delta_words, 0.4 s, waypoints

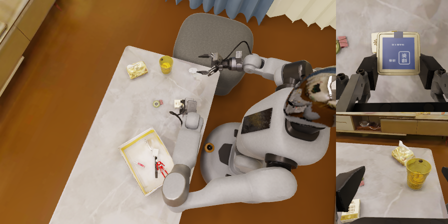R 179 1096 652, -95 28 15, 15 1 99, 98. L 119 1218 437, -1 82 57, 100 5 -6, 46. Camera 1360, 1 95 31, 100 -1 0

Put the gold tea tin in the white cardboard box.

R right 0 L left 73 up 44 near 126 tipaway 2 ccw 16 close 46
